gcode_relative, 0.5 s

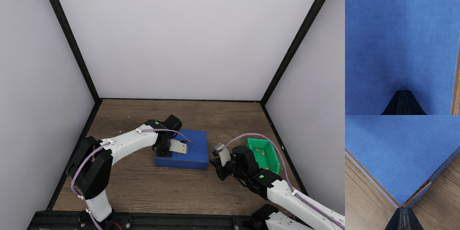R 235 -138 104, 57 52 -64, 67 -74 0, 0. L 294 67 94, 25 -14 -96, -96 7 -26, 0. Camera -130 48 804, 68 0 -73, 2 -100 1

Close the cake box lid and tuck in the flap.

T1 G91 G1 X2.5 Y-15.9 Z3.0 A1.9 B-1.1 C8.1 S0.0
T2 G91 G1 X-2.2 Y0.0 Z-4.9 A-0.1 B-0.1 C0.1 S0.0
